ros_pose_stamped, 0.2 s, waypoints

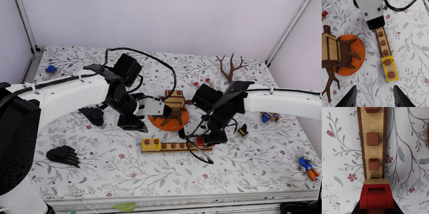R 252 -92 43, 0 1 -100, 100 1 0, 31. L 271 126 131, 6 -58 -81, -95 21 -22, 53. Camera -122 206 699, 62 -18 -77, -10 -98 15
right_pose: {position: {x: 0.2518, y: -0.0923, z: 0.0431}, orientation: {x: -0.705, y: -0.710, z: -0.005, w: 0.004}}
right_gripper: {position: 0.0311}
left_pose: {position: {x: 0.2714, y: 0.1259, z: 0.1310}, orientation: {x: 0.572, y: -0.761, z: 0.262, w: 0.160}}
left_gripper: {position: 0.0535}

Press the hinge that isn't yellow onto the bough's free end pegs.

right_pose: {position: {x: 0.2501, y: -0.0936, z: 0.0383}, orientation: {x: -0.704, y: -0.710, z: 0.002, w: 0.005}}
right_gripper: {position: 0.0182}
left_pose: {position: {x: 0.2365, y: 0.1289, z: 0.1178}, orientation: {x: 0.505, y: -0.792, z: 0.304, w: 0.158}}
left_gripper: {position: 0.0531}
